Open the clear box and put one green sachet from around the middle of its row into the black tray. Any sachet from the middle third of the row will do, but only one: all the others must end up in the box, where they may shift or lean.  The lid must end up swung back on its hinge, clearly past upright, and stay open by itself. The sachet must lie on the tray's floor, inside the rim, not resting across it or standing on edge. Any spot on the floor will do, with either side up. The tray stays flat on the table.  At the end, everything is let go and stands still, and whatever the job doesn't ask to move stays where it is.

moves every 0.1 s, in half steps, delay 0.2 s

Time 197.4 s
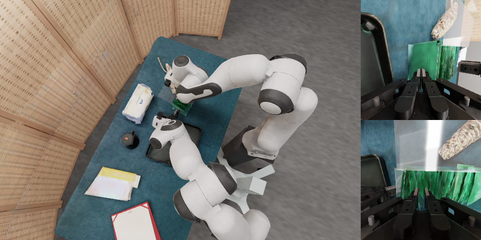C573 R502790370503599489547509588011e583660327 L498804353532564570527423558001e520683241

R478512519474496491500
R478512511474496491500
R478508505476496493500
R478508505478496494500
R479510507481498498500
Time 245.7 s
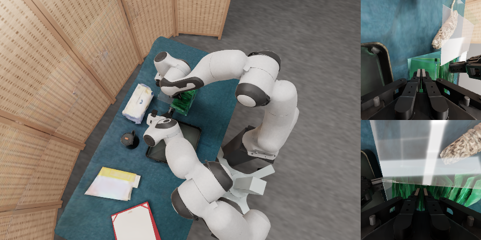C573 R498797374525595481539508592007e569670337 L490804356532565569527424559001e518687243

R500496490
R501496494
hold
hold
hold
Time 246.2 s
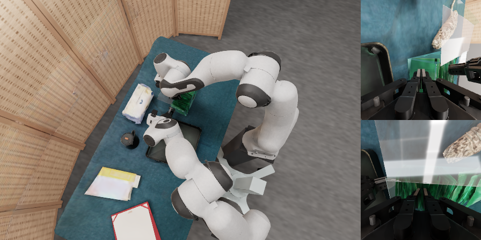C573 R498797372526595481540508591007e569670336 L490804356532565569527424559001e518687243

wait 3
R501500504
R501500506
R501502506
R500504508
R500508508
R499510506
R499510506
R499510506
R499510506
R499510506
R497508507
R497508505
R497508505
R497508503
R497508503
R497508503498498500493
R497506503500498500493
R497506503500498500495
R495508497
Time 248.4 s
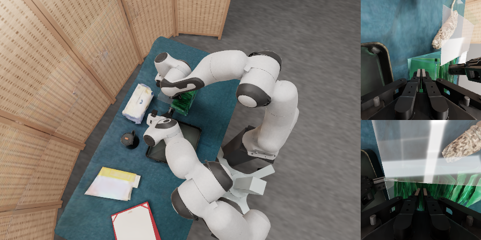C573 R499797373525595480541508591003e570670336 L490804356532565569527424559001e518687243

R495508497
R495506497
R495506497
R495506497
R495506497
R495506497
R495506497
R495506497
R495506497
R495506497
R495506497
R495506497
R495506497
R495506497
R495504497
R495502497
R495500497
R497498497
R495494497
R495492497
R495490497
R496486499
R496486499
R496486499
R496486499
R496486499
R496486499
R496486499
R498488498
R500490498
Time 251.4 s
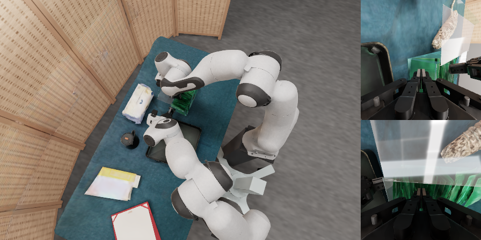C573 R498797373525595480540509591001e570670336 L490804356532565569527424559001e518687243

R504492499
R504494499
R504498501
hold
hold
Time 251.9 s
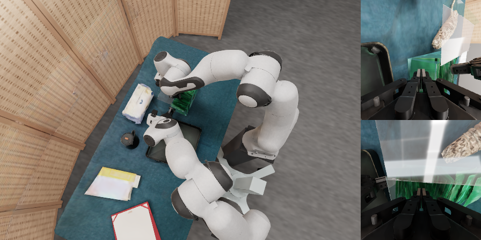C573 R498795373525595480540509591001e570670336 L490804356532565569527424559001e518687243

R502502502500500500514
R502502502500500500508
R502502502500500500505
hold
hold
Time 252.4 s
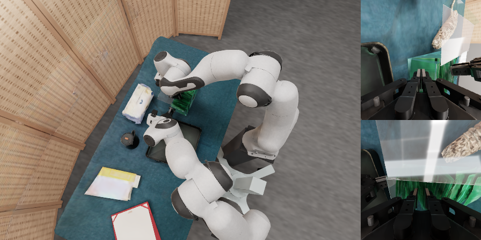C573 R498795373525595480540509591011e570670336 L490804356532565569527424559001e518687243

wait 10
R499500504
R498500509
R499500513
R497500515
R494500511
R494500510
R491500506
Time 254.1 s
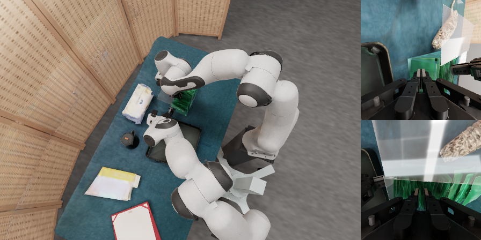C573 R499795374525595480540509591009e570670336 L490804356532565569527424559001e518687243

R491500506
R491500506
R491500506
R493500506
R493502506
R497502503
R498504502
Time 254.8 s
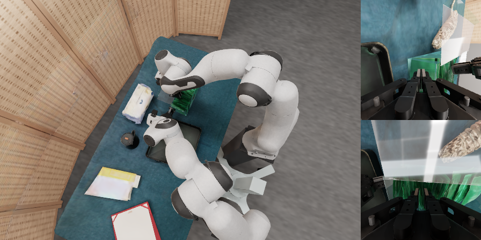C573 R498795374525595480540509591009e570670337 L490804356532565569527424559001e518687243

hold
hold
hold
hold
hold
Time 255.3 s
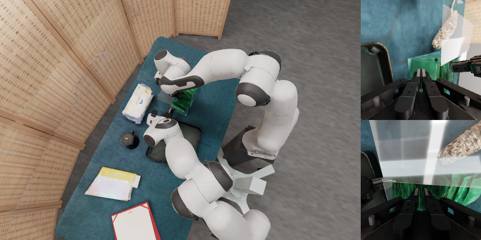C573 R498796375525595480540509591009e570670337 L490804356532565569527424559001e518687243

hold
R500502498
R500506498
R500508498
R499512496
R499514496
R497514497
R497514497
R495514497
R493512497
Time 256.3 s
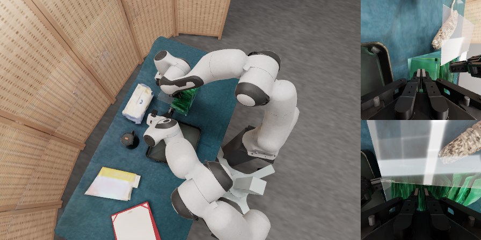C573 R498797375526594479540509591009e569671337 L490804356532565569527424559001e518687243

R494510499
R494508499
R494508499
R494508499
R494508499
R494508499
R496508499
R498508498
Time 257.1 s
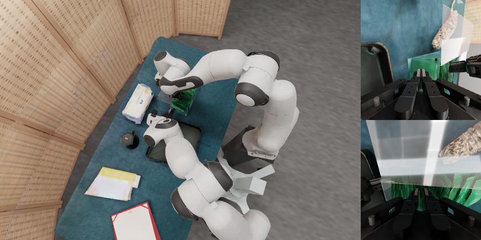C573 R498797374526594479540509591009e569671338 L490804356532565569527424559001e518687243

R498508498
R498508498500500502491
R498508498500500502491
R498508498500502502493
R497508497500500502494
R497508497500500502495
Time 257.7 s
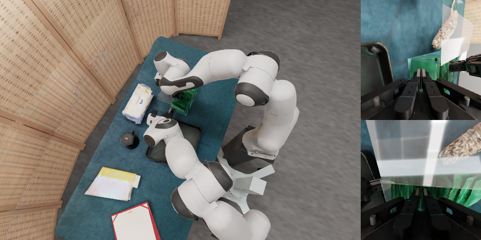C573 R498797375526595480539509591005e569671338 L490804356532565569527424559001e518687243

R497508497
R499508494
R501508494
R501508494
R501508494
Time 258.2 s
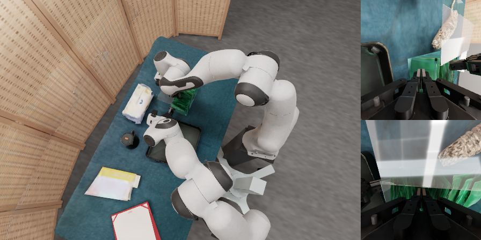C573 R497797375525595481539508592001e569671337 L490804356532565569527424559001e518687243

R501508494
R501506494
R501506494
R501506494
R501506494
R501506494
R501506494
R501506494
R501506494
R503506493
R503506493
R501504494
R501500496
R501496496
R501494496
R501488494
R503484493
R503480493
R505474493
R505474493
R507476492
R507476494
R507476494
R507476494
R507476494
R507478494
R509482494
R511490494
R509496494
R507502494
